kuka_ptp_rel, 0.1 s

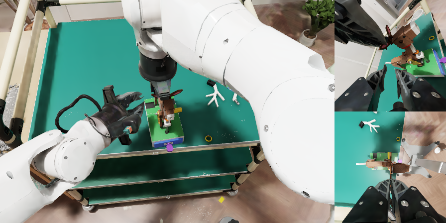R joints 21 -96 -48 -40 -122 -23 -78, 540 -8 221, 0 3 -100, -99 -12 0, 4. L joints 30 -39 -10 -103 -12 19 -5, 553 44 179, 72 -55 -42, -59 -18 -78, 22. Camera 179 6 746, 51 -5 -86, -9 -100 1

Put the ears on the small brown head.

R: PTP_REL {A1 -0.30, A2 0.03, A3 -0.02, A4 -0.02, A5 -0.02, A6 0.00, A7 0.31}
R: GRIP(0.0)
L: GRIP(22.7)
